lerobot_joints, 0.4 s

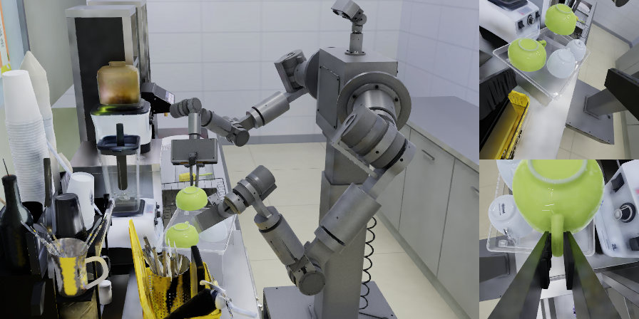R joints 153 -92 -111 -58 38 101 -35, 502 25 479, 4 52 -85, 98 -17 -6, 11. L joints 55 69 -103 -109 -72 115 13, 441 371 526, 11 -84 -52, -89 -31 32, 95. Camera 507 1716 1192, -9 -93 -34, -100 10 0
{"right_j1.pos": 153.4, "right_j2.pos": -91.7, "right_j3.pos": -110.7, "right_j4.pos": -57.7, "right_j5.pos": 37.6, "right_j6.pos": 100.6, "right_j7.pos": -35.1, "right_grip.pos": 11, "left_j1.pos": 54.7, "left_j2.pos": 68.6, "left_j3.pos": -103.2, "left_j4.pos": -109.1, "left_j5.pos": -72.3, "left_j6.pos": 114.6, "left_j7.pos": 13.5, "left_grip.pos": 99}

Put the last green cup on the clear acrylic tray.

{"right_j1.pos": 154.1, "right_j2.pos": -93.3, "right_j3.pos": -108.8, "right_j4.pos": -54.7, "right_j5.pos": 35.2, "right_j6.pos": 99.7, "right_j7.pos": -37.0, "right_grip.pos": 0, "left_j1.pos": 54.7, "left_j2.pos": 68.6, "left_j3.pos": -103.2, "left_j4.pos": -109.1, "left_j5.pos": -72.3, "left_j6.pos": 114.6, "left_j7.pos": 13.5, "left_grip.pos": 100}
